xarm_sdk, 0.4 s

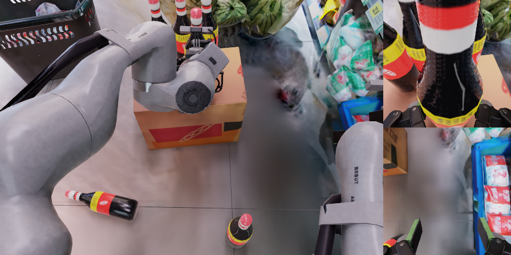R 350 -355 378, 47 1 -88, 2 -100 0, 88. L 627 38 371, 85 2 -53, 1 -100 -2, 67. Camera 3 4 987, 52 6 -85, 3 -100 -5
right.set_servo_cartesian([350.4, -355.2, 378.0, 180.0, -27.9, 1.2])
right.set_gripper_position(849)
left.set_servo_cartesian([626.5, 37.9, 371.2, -178.1, -58.0, -1.1])
left.set_gripper_position(647)

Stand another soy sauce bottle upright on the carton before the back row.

right.set_gripper_position(850)
left.set_servo_cartesian([641.0, 35.0, 399.0, -180.2, -60.9, 1.4])
left.set_gripper_position(259)
